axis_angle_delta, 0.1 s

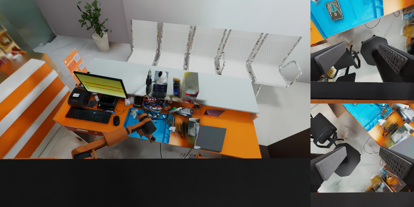R 236 -202 280, 34 26 -90, 60 -80 0, 73. L 382 59 253, 0 0 -100, -50 -87 0, 72. Base. Camera 58 0 1189, 56 0 -83, 0 -100 0

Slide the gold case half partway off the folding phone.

left position: 0.0 0.0 0.0
base: 0.9 -0.4 0.0
